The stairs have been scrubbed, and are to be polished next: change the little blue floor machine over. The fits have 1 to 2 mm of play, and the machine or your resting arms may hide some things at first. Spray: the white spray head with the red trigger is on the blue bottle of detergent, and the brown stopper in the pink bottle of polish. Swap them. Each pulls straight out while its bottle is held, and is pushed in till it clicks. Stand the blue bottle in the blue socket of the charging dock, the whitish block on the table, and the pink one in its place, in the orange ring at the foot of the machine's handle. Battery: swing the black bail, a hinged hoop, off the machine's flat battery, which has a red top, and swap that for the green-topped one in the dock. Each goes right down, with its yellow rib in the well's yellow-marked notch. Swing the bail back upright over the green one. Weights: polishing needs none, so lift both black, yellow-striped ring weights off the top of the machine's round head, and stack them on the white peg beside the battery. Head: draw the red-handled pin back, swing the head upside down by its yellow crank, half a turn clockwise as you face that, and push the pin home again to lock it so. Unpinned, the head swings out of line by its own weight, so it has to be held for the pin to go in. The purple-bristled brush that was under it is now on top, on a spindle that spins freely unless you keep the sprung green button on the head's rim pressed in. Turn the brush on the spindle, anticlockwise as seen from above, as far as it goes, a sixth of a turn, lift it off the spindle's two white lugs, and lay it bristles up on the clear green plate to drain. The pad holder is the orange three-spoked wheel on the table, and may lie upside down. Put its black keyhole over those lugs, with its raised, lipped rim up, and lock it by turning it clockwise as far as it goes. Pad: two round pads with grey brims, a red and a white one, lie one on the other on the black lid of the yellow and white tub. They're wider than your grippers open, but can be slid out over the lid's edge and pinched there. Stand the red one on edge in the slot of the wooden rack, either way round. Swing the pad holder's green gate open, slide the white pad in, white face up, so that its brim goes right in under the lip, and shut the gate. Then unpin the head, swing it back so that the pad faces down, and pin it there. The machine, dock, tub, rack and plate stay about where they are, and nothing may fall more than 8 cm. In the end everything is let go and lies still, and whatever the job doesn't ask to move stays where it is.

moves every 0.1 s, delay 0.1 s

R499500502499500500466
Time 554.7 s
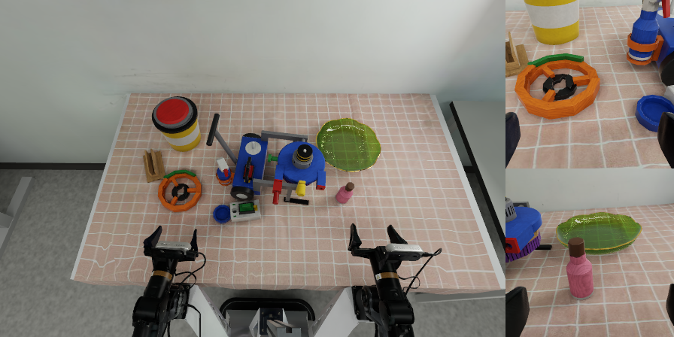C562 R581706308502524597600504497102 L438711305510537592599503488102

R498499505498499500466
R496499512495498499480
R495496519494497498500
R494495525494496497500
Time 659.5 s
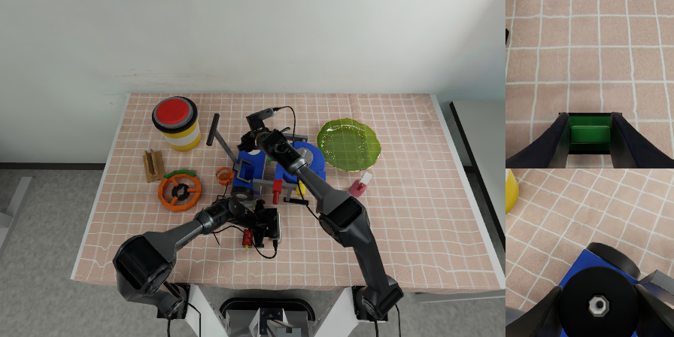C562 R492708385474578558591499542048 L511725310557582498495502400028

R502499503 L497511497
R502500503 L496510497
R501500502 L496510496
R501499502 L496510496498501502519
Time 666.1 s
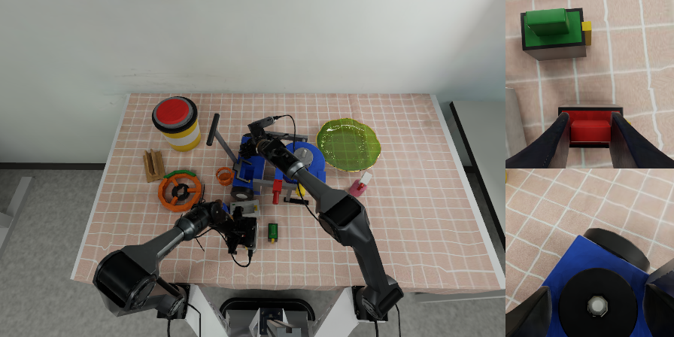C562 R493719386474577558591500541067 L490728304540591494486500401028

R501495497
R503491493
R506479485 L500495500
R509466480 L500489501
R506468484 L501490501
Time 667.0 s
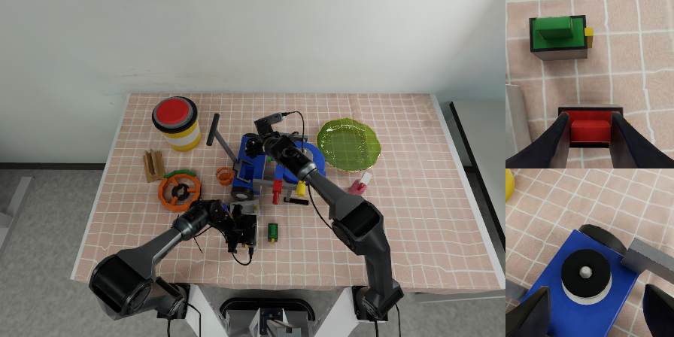C562 R499704379475577558592499540067 L489722304540592494490498401028

R526445468500503500482 L491460498499480504490
R531453468499505500482 L488460498499477504490
R534467471498508500491 L488464499500478503490
R536477475498511500500 L488467500501480502490
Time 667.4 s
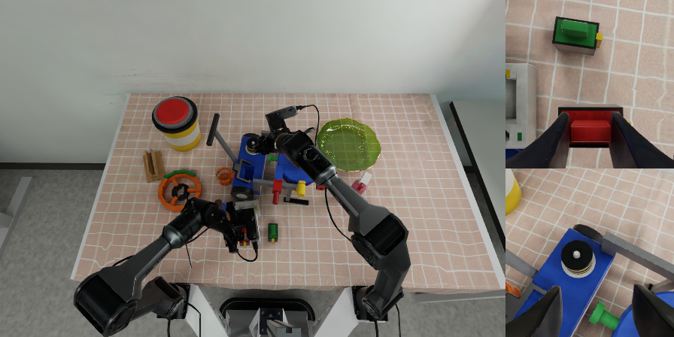C562 R508686369477577559593500536050 L487711303536593501512496401028

R534484479498511500500 L489472501502483501490
R537490481499513500500 L489473502503484500490
R541492483499514500500 L489473502503484500490
R544493483499516500500 L489472502503483500490
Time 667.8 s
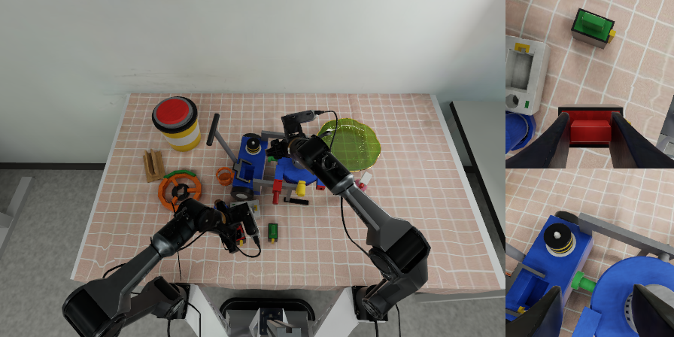C562 R518681361484579559597500526050 L483704302532594507531497405028

R545494483500517500500 L488472502503483499490
R545495482501517500500 L487473502504483499490
R545496482501517500500 L487473502504483498490
R531496489501512500500 L491479502504488498490
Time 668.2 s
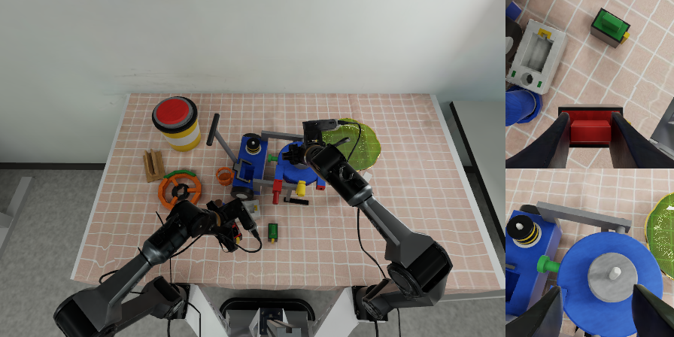C562 R532680355495580560600500508050 L480697302530594514548498412028

R531497488502512500500 L492481504504488498490
R534498485502513500500 L493482505503487499490
R541498481503515501500 L491481507503485498490
R530497487502512501500 L493484506503489498490
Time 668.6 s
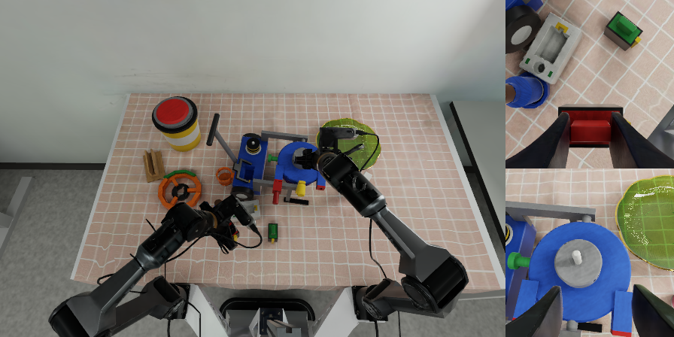C562 R542679350503579561600500495050 L478694303528594519559499420028

R531498487503512500500 L495487508503488499490
R534500484503513500500 L496490510503486499490
R541501480503515500500 L497491513503484499490
R530499486503512500500 L497492511502489499490
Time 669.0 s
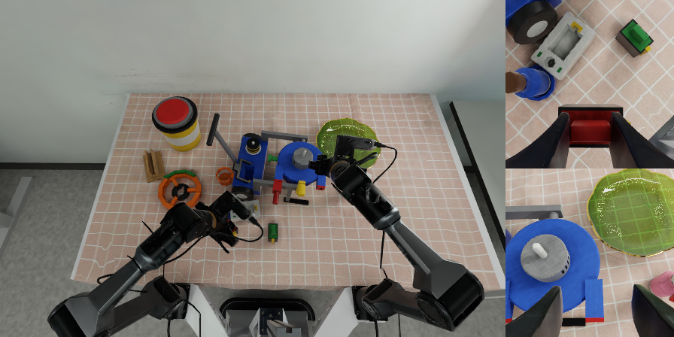C562 R552680345510578561598501482050 L477692304525594523570499428028

R530499485504512500500 L500496514502488500490
R534501483504513500500 L502499516502487500490
R540502479505515500500 L503502519501484500490
R543504479506517500500 L504503523502482500490
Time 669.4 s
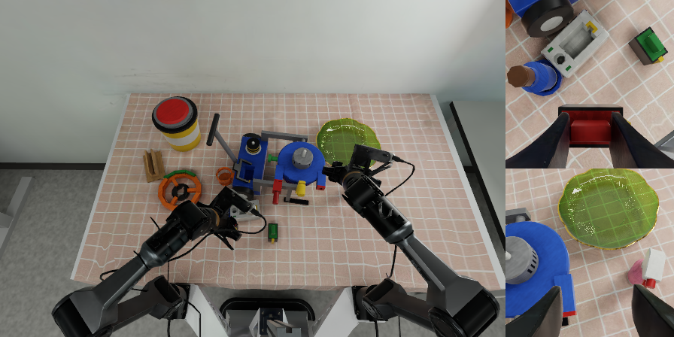C562 R562680339518576562595502469050 L476694307520595525579499439028

R543507481506518499500 L506504526503480500490
R535507486505515499500 L506502523503483499490
R531514495505514498500 L508503525504481499490
R529521502506514497500 L510505527505479499490
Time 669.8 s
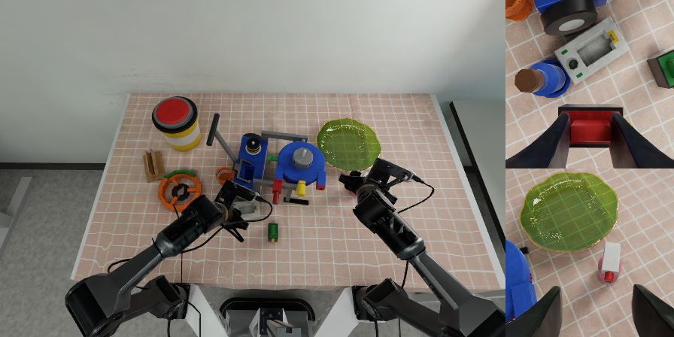C562 R574683333529573561588503453050 L478698312513596527590500455028

R521529511505511497500 L511506527506479499490
R513532519504508498500 L510507526506480498490
R506531521502505498500 L510504523506483498490
R503534520501503498500 L510504522506484497490
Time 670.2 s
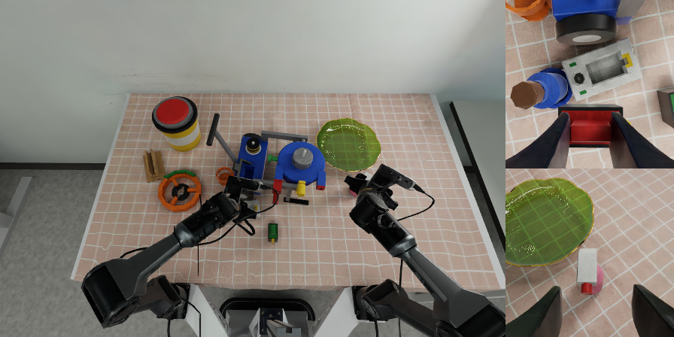C562 R581693336539571559582503442050 L481703318505595531597503477028

R503536518500501498500 L511503522507485497490
R502535517499501499500 L511503521507486497490
R501527513 L509500517507489498490
R501522510 L510502517507489497490
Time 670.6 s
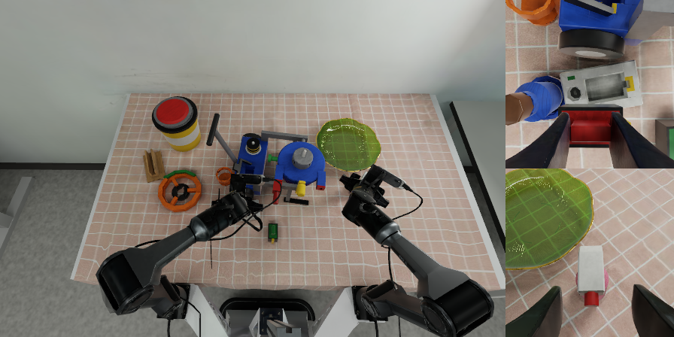C562 R582704341542571557580501440050 L484707323500594534600503493028

R502519507499500500500 L510503517507490497490
R502517505 L510503516506490497490
R501515504 L509501515506492497490
R501511503 L508498512506494497490
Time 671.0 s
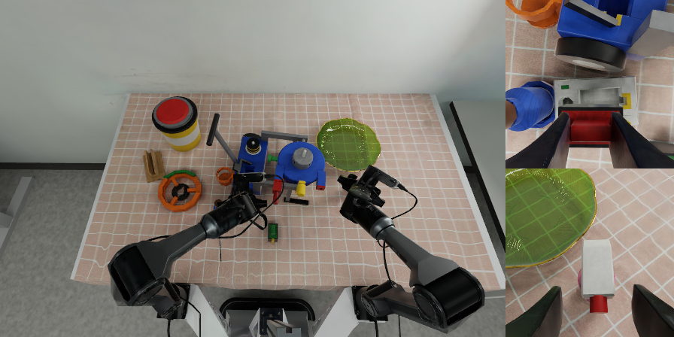C562 R583710343541572556580500440050 L486712326496593537600502505028

R501506502 L506497510505497498490
R501503501 L504498508504499498490
R501502501 L503500507504499499490
R501502501 L503501507504499499490
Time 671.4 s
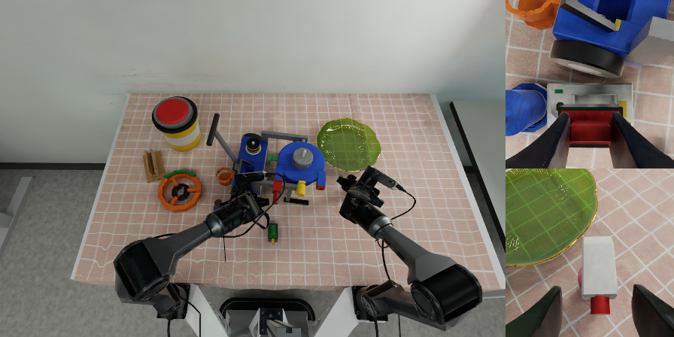C562 R583712343541572556580501440050 L488713328496592538600501509028

R501502501 L501503506503500499490
R500502501 L501501505503500499490
L501498505503500499490
L500495505503500500490
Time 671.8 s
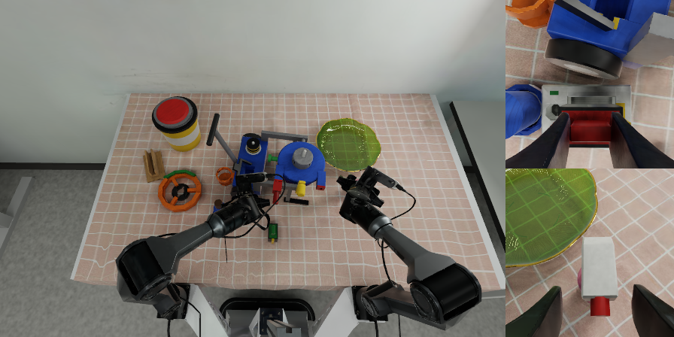C562 R583712343541572556580500441050 L488715328497592539600500509028

L500495505503500500490
L500495505
L500495505
L500495504
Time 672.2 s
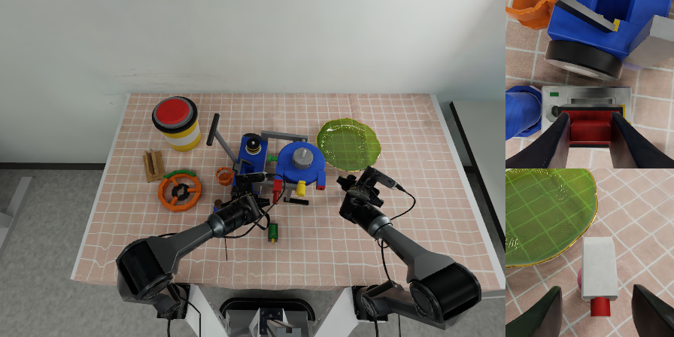C562 R583712344542571556580500441050 L488715328496592540600500509028

L501496503
L501497502
L501497501
L501497501
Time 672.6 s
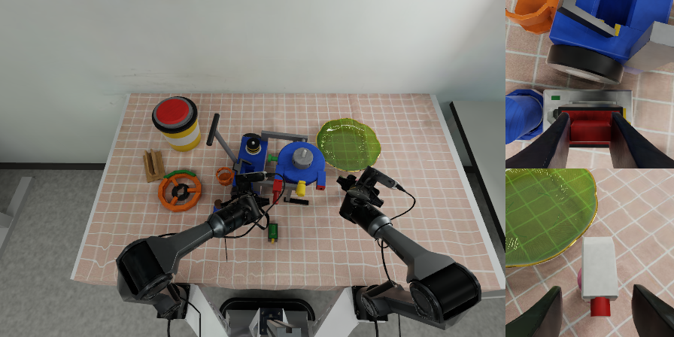C562 R583712344542571556580500441050 L488715329496591541600500509028

L501497501
L501498500
L501498500
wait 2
L501502500
L501505500
L501508500
L500511499
L499510498
L498509498
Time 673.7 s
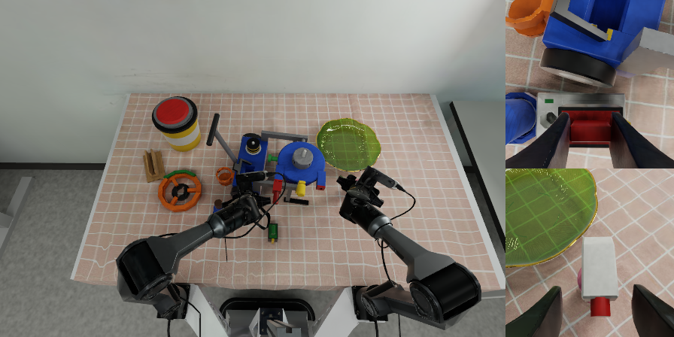C562 R583712344542571556580500441050 L489715330498591542600498509028

L497509498
L497509498
L497508498
L497508498
L497508498
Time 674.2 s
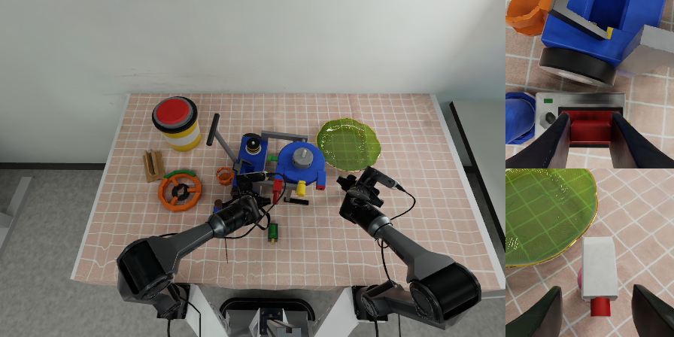C562 R583712344542571556580500441050 L489716330498591542600498509028

L498506498
L499506499
L500507500
L501508500
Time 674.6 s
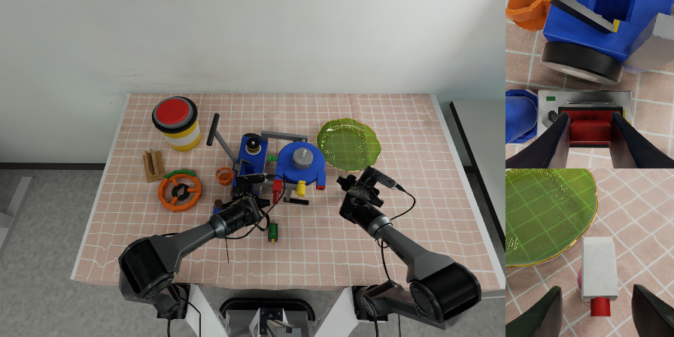C562 R583712344542571556580500441050 L489718329497591541600500509028

L501509500
L501506500
L501505500
L501504500
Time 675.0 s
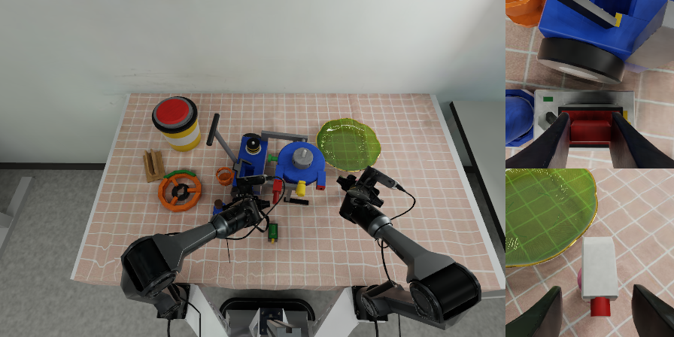C562 R583712344542571556580500441050 L489721329496591541600500509028

L500503500
hold
hold
hold
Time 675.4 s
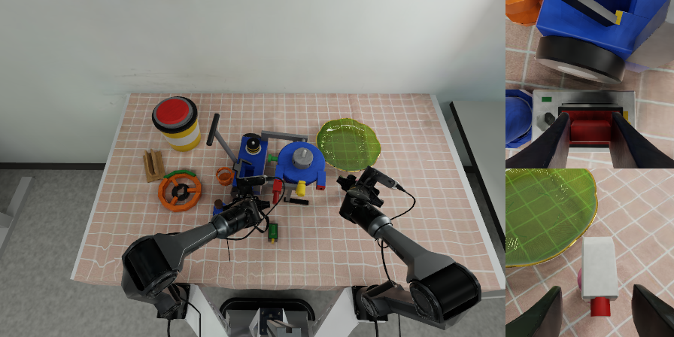C562 R583712344542571556580500441050 L489722329497591541600500509028

hold
L500503500
L500507500
L500509500
L500510500
L500507500
L500504500
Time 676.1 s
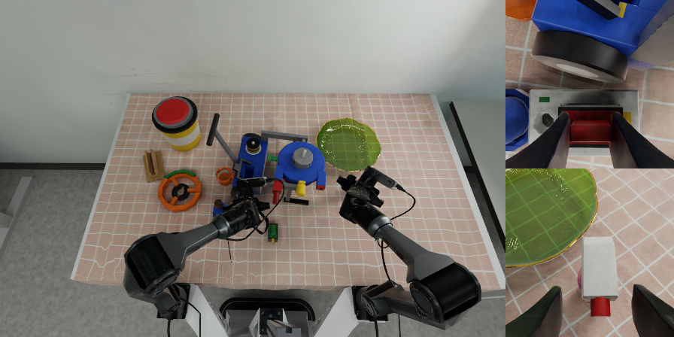C562 R583712344542571556580500441050 L489724329497591541600500509028

hold
hold
L500500500501499499519
L500500500501500499519
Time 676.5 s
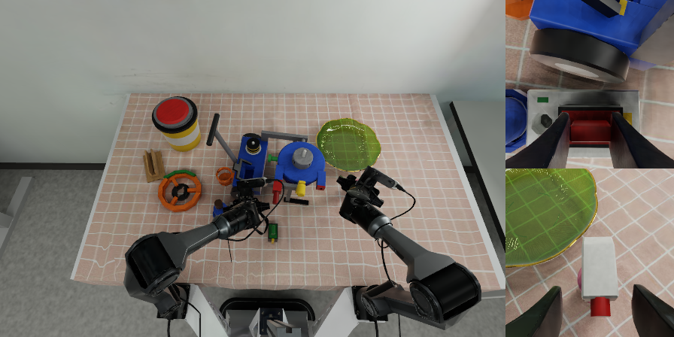C562 R583712344542571556580500441050 L489725329497591541600499509029

L500500500500500500515
hold
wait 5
L501494497
L501488495
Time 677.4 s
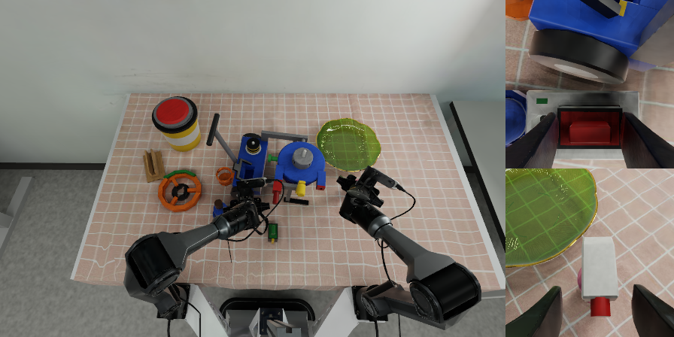C562 R583712344542571556580500441050 L489725329497591542600499509045

L507480487
L512473482501501499500
L521480476502503499500
L527489473502504500500
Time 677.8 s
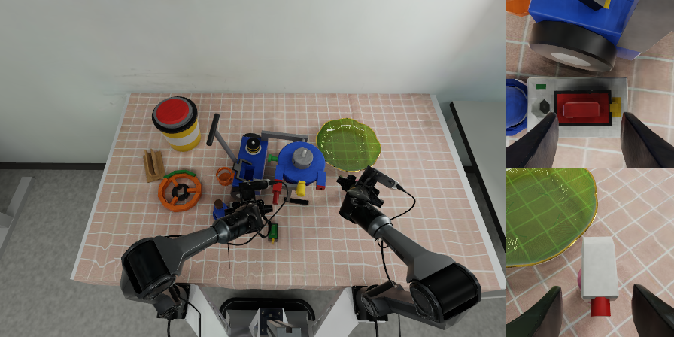C562 R583712344542571556580500441050 L492720325497591542600500507045

L529496473502504500500
L528498474503504500500
L525501477504504500500
L521502480503503500500
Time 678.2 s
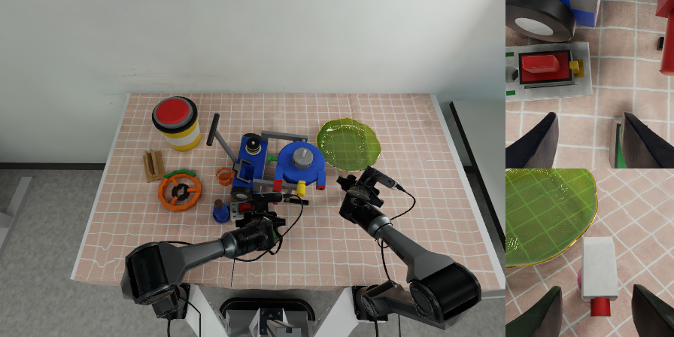C562 R583712344542571556580500441050 L501718315501590544600499500045

L517501484503502500500
L514500488503501501500
L511500490503501501481
L508501492502501500481
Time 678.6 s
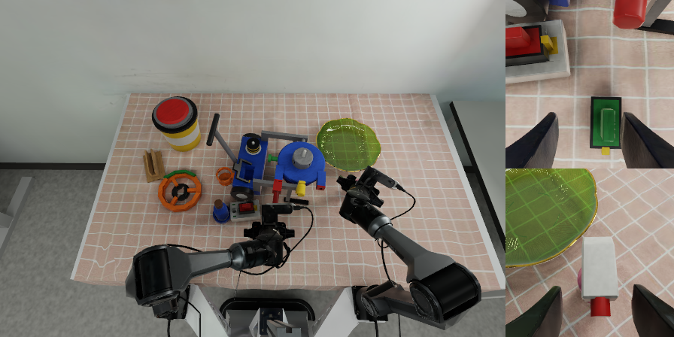C562 R583712344542571556580500441050 L507718308503589546600498496040

L506501494502500500491
L506501495
L505501496502500501500
L505500496
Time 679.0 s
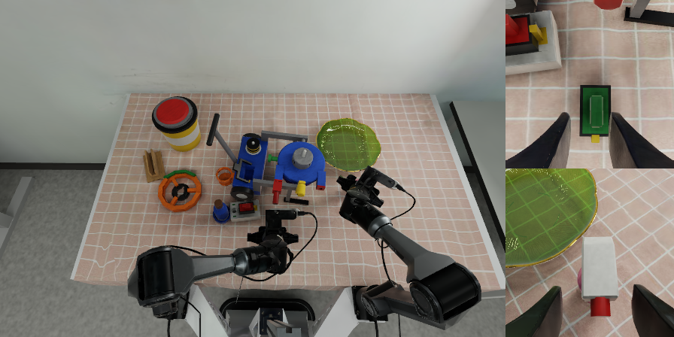C562 R583712344542571556580500441050 L509719305504588547600498495027

L505500496502501500500
L503500498
hold
hold
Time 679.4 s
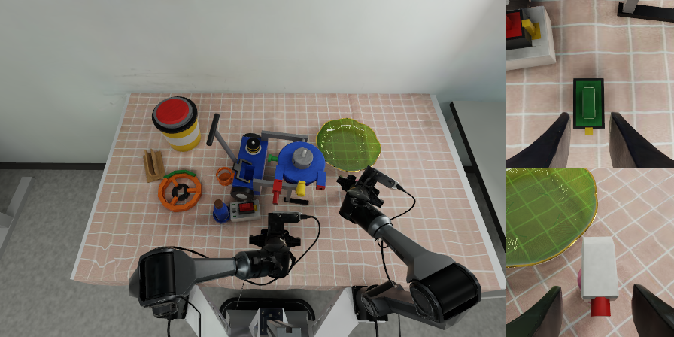C562 R583712344542571556580500441050 L511719304505588547600498494027

hold
hold
hold
hold
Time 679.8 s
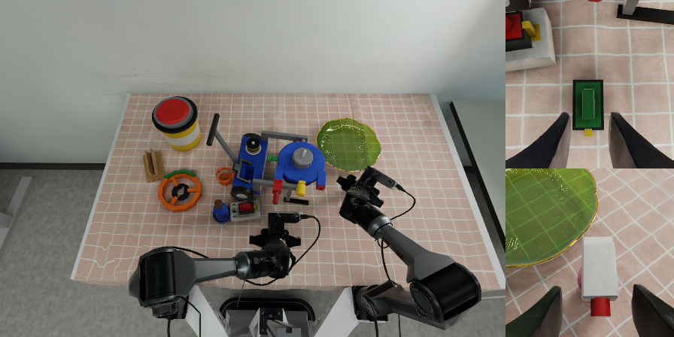C562 R583712344542571556580500441050 L511719304505588548600498494027

hold
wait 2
L500504502
L499507504
L499516509
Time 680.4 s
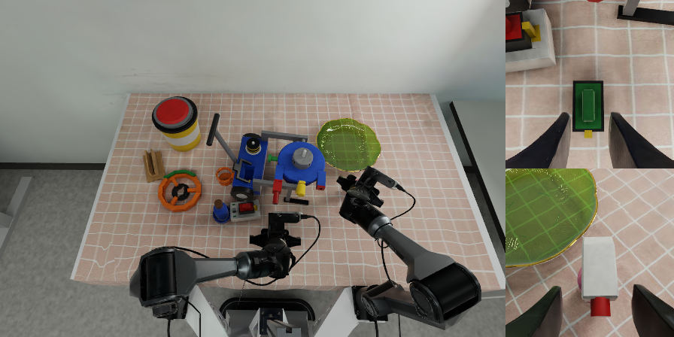C562 R583712344542571556580500441050 L511719304504587548600499494027

L499523514500499500500
L499523515
L499520513
L500512508
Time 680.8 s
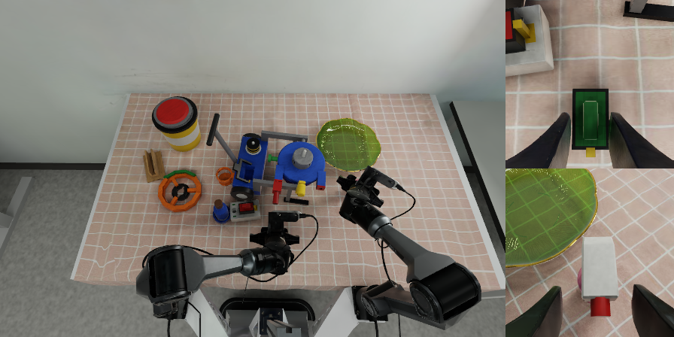C562 R583712344542571556580500441050 L511726308503587549600500494027

L500506505
L499502503
L498501502
L498501502
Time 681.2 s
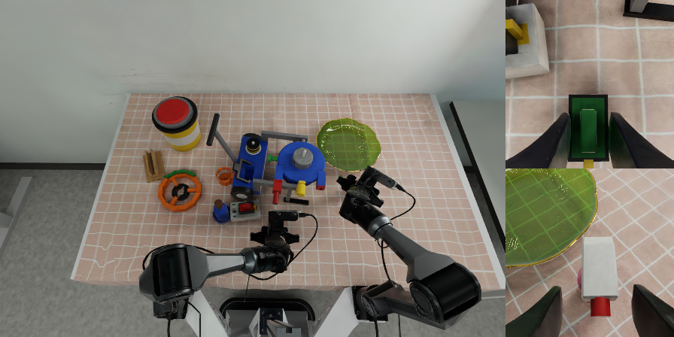C562 R583712344542571556580500441050 L511728309504587549600499494027

L499501502
L499500502499499500474
L500500501499499500474
L500500500500500500489
